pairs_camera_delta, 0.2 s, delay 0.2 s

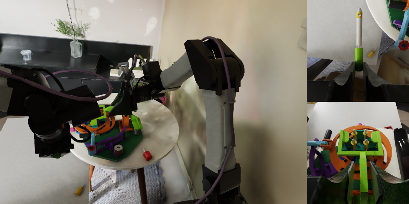R -149 28 772, -96 24 -15, -25 -54 80, 27. L -249 130 560, -30 32 90, 94 -8 34, 13. Camera 560, 11 -83 -55

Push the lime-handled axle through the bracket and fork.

R: position x=+0 y=-3 z=-2 rotation rx=+0.4 ry=-0.4 rz=+0.3 grip=+1 | L: position x=+0 y=+0 z=+0 rotation rx=+0.0 ry=+0.0 rz=+0.1 grip=-13
